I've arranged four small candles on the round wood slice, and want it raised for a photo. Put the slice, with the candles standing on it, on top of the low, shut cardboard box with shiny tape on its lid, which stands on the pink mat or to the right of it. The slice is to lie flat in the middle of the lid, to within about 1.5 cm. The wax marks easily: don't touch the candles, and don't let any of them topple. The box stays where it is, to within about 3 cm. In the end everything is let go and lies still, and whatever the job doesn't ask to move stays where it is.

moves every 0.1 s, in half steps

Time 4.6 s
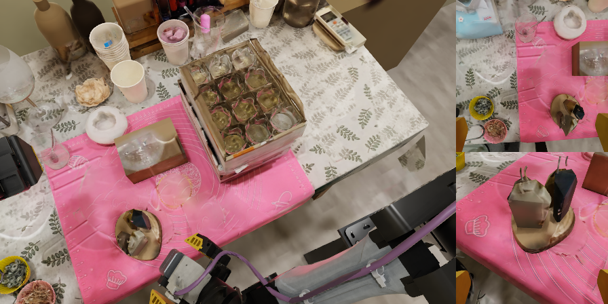C568 R470662259425546548553498585093 L420603282482590539591500542093

R480510509506504509500
R482506510506504506500
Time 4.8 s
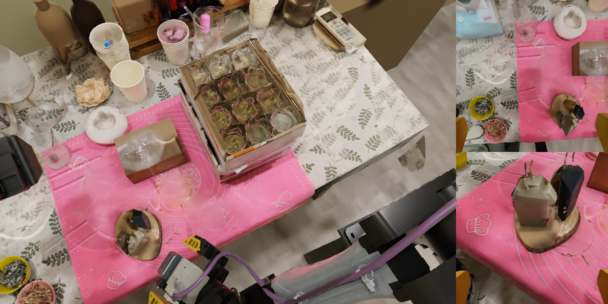C568 R469664259424545547552498585093 L420603282482590539591500542093

R481502512505506508500
R480500514505506508500
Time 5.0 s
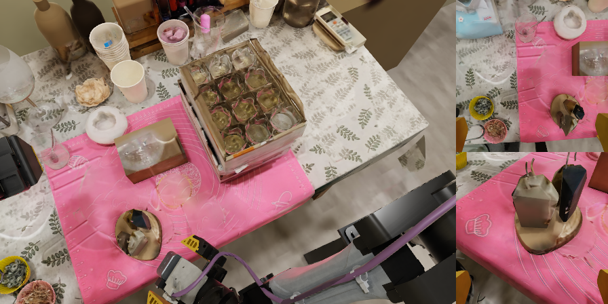C568 R468665259424545547552498585093 L420603282482590539591500542093

R479500511505506508500
R478498510503506507500
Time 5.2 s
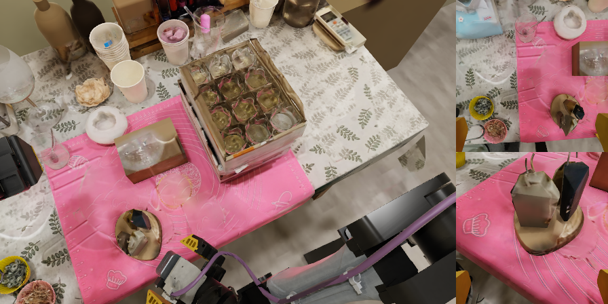C568 R468666259424544548552497585093 L420603282482590539591500542093

R476496509503506507500
R473494509503506507500
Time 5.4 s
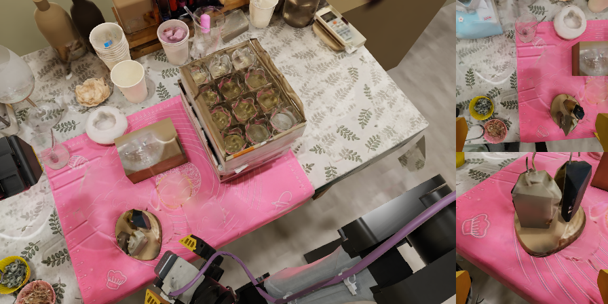C568 R467666259424544548552497585093 L420603282482590539591500542093

R476496509503504507500
R479498508503504507500
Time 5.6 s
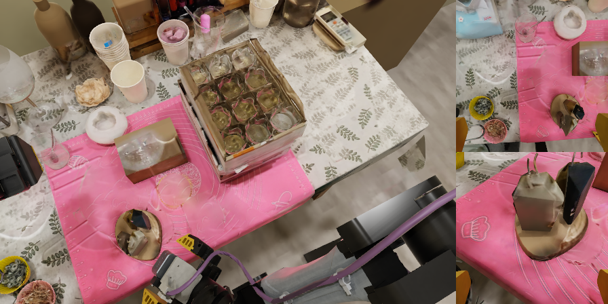C568 R466666260424543548553497585093 L420603282482590539591500542093

R481496507501504506500
R485494505501504506500
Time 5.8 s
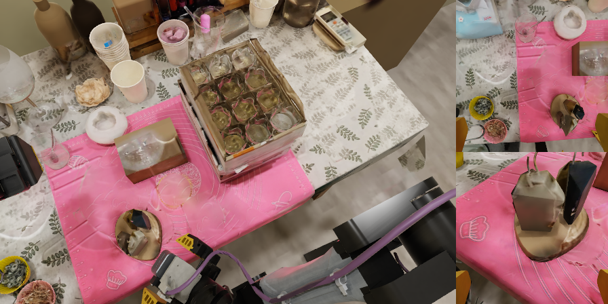C568 R465667260424543548553497585093 L420603282482590539591500542093

R485490505501504506500
R485492505501504506500
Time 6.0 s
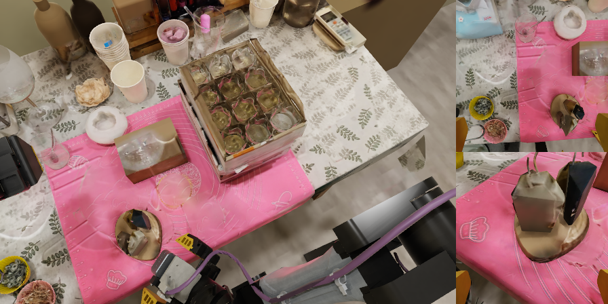C568 R465667260424543548553497585093 L420603282482590539591500542093

R488492504502504504500
R488492504
R488492504
R488492504
R490494505
R490494505
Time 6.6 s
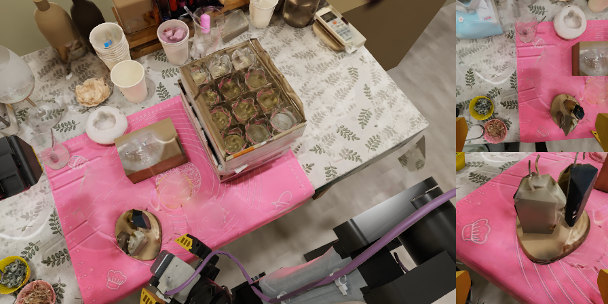C568 R465666260424543548553498585093 L420603282482590539591500542093

R490494505
R490496505
R490496505
R490494505
R490494505
R490494505
R490496505
R490496505
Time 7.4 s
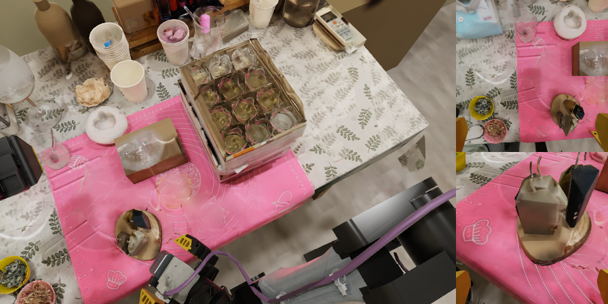C568 R464666259423543548553498585093 L420603282482590539591500542093

R493496507
R495496509
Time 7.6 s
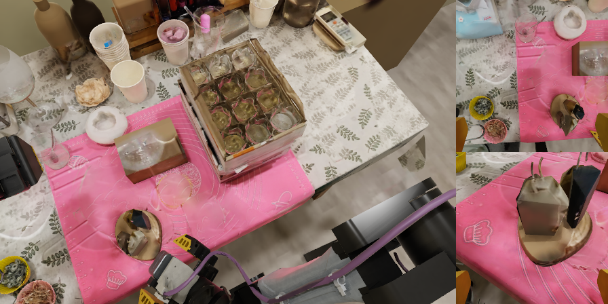C568 R464666260423543548553498585093 L420603282482590539591500542093

R495496509
R496496507
R496496507
R496496507
R496496507
R496496507
R496496507
R496498507
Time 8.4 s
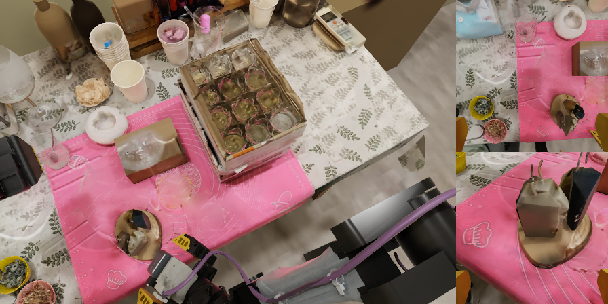C568 R464666260424542549553498585093 L420603282482590539591500542093

R499498506
hold
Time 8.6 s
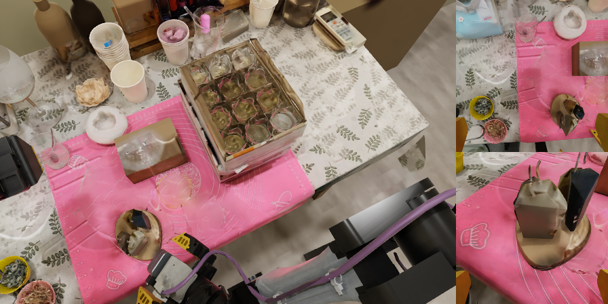C568 R464666260424542549554497584093 L420603282482590539591500542093

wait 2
R496500502
R494502506499502502500
